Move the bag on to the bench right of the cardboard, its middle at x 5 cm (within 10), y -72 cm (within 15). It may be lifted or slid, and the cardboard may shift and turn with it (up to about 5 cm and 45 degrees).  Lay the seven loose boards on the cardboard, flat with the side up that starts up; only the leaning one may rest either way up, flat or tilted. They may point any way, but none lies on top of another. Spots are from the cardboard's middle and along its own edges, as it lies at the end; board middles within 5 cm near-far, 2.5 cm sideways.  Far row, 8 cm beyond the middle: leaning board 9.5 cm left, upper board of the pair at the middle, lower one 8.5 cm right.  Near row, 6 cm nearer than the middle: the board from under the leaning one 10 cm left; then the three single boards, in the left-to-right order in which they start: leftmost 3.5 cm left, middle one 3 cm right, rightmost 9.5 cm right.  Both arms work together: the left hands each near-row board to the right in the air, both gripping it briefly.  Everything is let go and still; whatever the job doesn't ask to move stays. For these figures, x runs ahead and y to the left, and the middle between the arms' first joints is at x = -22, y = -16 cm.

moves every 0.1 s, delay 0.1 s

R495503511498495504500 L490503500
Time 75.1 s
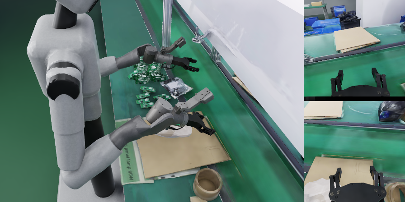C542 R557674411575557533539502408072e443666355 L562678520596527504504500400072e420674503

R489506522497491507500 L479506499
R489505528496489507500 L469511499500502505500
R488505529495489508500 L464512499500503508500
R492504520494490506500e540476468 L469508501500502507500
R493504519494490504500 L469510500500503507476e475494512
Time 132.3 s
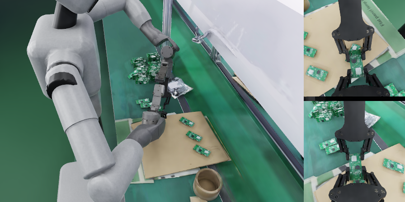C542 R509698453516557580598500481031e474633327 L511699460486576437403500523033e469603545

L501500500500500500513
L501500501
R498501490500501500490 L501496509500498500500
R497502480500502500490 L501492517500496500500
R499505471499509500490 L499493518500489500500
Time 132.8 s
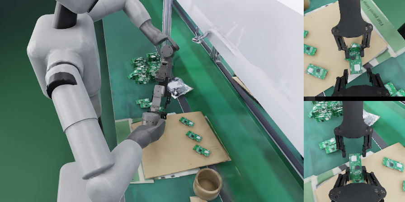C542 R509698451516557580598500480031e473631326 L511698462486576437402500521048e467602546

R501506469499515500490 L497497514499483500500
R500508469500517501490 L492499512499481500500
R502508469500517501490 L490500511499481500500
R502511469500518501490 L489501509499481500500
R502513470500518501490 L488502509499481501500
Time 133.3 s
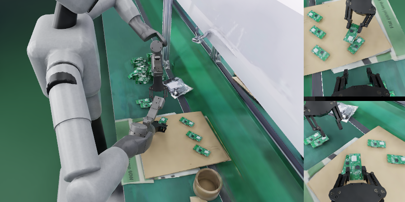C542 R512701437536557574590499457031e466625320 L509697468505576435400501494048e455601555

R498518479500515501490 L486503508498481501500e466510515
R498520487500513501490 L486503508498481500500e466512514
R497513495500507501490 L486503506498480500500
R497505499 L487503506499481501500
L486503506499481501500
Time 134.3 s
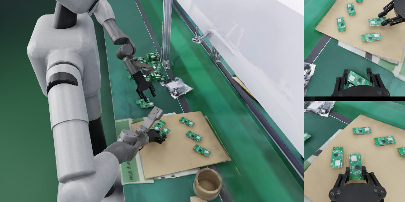C542 R513708427552557563577500436031e462627319 L499700478551573454432501427048e428608564

L487508506499482500500
L488512507498482500500
L492513507499481500500e505518497
L493514506499481501500
L501508503498482500500
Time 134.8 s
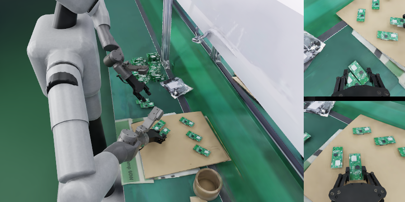C542 R513708427552557563577500436031e462627319 L496704483564571472458502409048e427613564

L508503503499482500500
L508500498499481499500
L505500493499481499500
L490503491499482500500
L480502493499482499500
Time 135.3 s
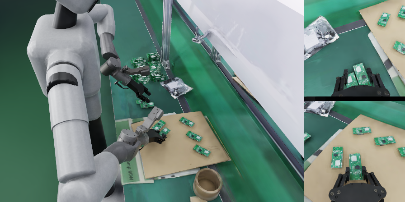C542 R513708427552557563577500436031e462627319 L498705485571570498497501400048e437626558

L475505498499487500500e476537490
L479505501499492501500e450534496
L480508510499492502500
L484506508499494501500
L489503506500496501500
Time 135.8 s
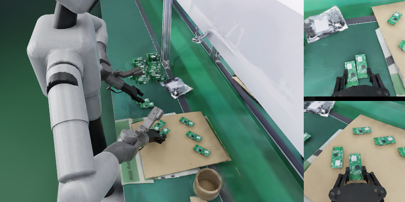C542 R513708427552557563577500436031e462627319 L490707486572569511515500401048e427640554

L491503504500496501500e475510495
L492502504500496500500e477508495
L491503504500497501500
L492503503500497501500
L494501503
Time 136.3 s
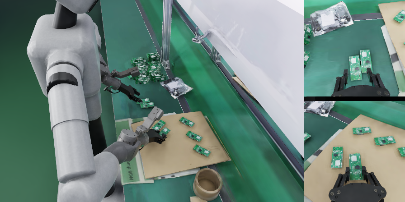C542 R513708427552557563577500436031e462627319 L485708489571569516521500402048e416643552

L496502501
L499500500
hold
hold
R500503500 L500503500500499498495
R500506500 L500507500500499496495
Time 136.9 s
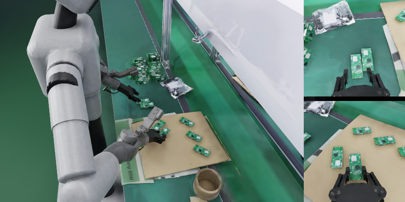C542 R513708427552557563577500436031e462627319 L484708489570569516522500403048e414644552

R500508499 L498512499501500496500
R500508500 L498512499501500496500e484508492
R500506500 L498512499e482508491
R500504500 L496513500
R500502499500499500518 L499508500
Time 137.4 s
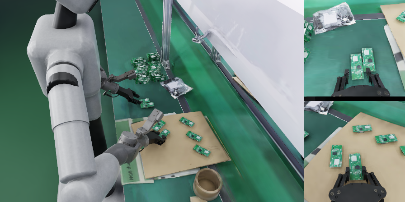C542 R513711428553557563577500436031e462629320 L484712489575564518523500403043e409647549

R500501500500499500518 L500505499
R500501499500500500513 L500502499e488504495
L500501499e485504494
R500494498 L498502500500499501479
R499488497 L500501499500500500479
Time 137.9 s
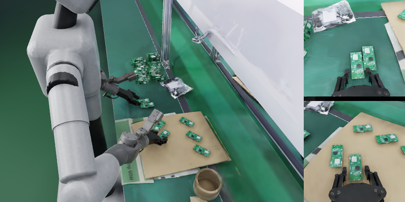C542 R512711428552557564577500436047e463628320 L484714489575564518523500403040e405648547

R499486498499495501500 L500501499500500500487
R500487500499490501500 L500501500500500500492e489502495
R505488500498488500500 L500501500500500500492e486503494
R505489502498488500500 L498502500500499501492
R507489503498488499500 L499490499500502501490
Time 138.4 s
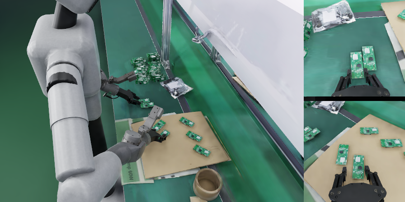C542 R510706428541559569586502448047e463622318 L485714489575564518523500403031e402648546

R507491503498487499500 L500479499500504500490
R508492504498487499500 L512476492500511499490e497488509
R509493505498488499500 L523480483500517500490e503490508
R508495503499493499500 L517488490500511500490
R507495504499493499500 L514493496500511499490
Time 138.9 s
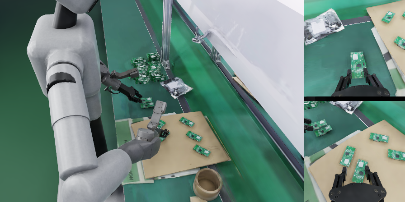C542 R511703431524562575595501469047e466620318 L489707485576565505506500400031e402643550

R505495506498489500500 L511499495500516500490
R508493508498487499500 L509497495501519499490
R509494508498488499500 L504497493501519499490
R508495508498488499500 L507493489501519499490
R509495508498487499500 L512490487501519499490
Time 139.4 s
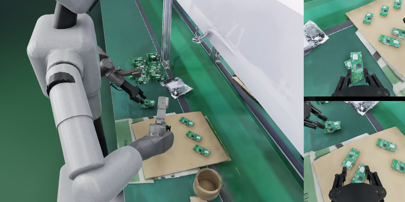C542 R511701434507564576599501490047e471623321 L492705480574565481475499403031e405634556

R509495508498487499500 L514486486500519499490
R509495508498488499500 L514486486501519499490
R507496508498488499500 L515490486501519499490
R507497508498487499500 L517493486501519498490
R507497509498487499500 L518495487501518498490
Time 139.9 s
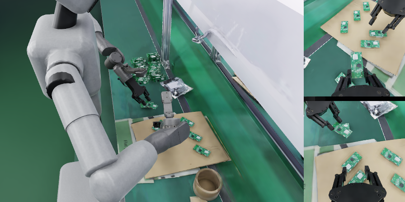C542 R513700438489567573599501514047e478627327 L496701470562565455442499418031e410630559

R508496509498488499500e516510517 L519495485500518499490
R507496508499489499500e514509516 L518495486500517499490
R507496508500491499500 L517496489500514498490
R506497506499492498500 L513497491500511499490
R504498503499496499500 L508499495500506500490
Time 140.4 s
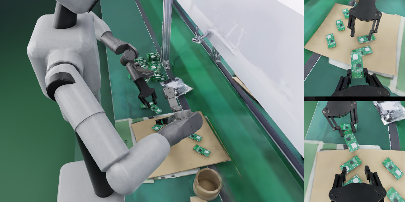C542 R514699441476569568595501533047e485630334 L503699464547564440421500438031e418633558

R504498503500497499500 L507498495500505499490
R503499502499496500500 L505499494500507500490
R503498503499495500500 L507499494500507500490
R503497503500496499500 L507499495501506499490e509508495
R503498502500496499500 L506499494500506499490e508508495
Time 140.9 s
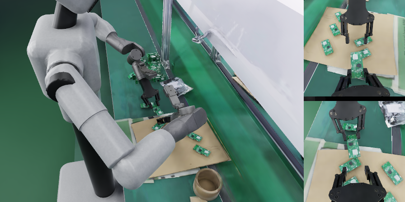C542 R515699443470570565591501541047e489631338 L505699461539564434414500450031e423635557

R503499502499496499500 L506498493499505500490
R503499502 L506499496
R502498501 L503499498
R502499499
R502499499
